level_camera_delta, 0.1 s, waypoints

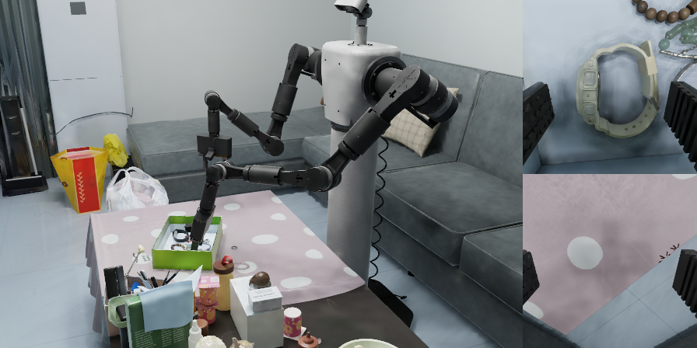R -193 728 2061, -1 100 0, -91 -1 41, 80. L -226 866 1634, -25 97 4, 15 0 99, 66. Camera 916, 0 34 94, 100 0 0

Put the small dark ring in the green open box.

R500500500500500500501 L500500499500500499499
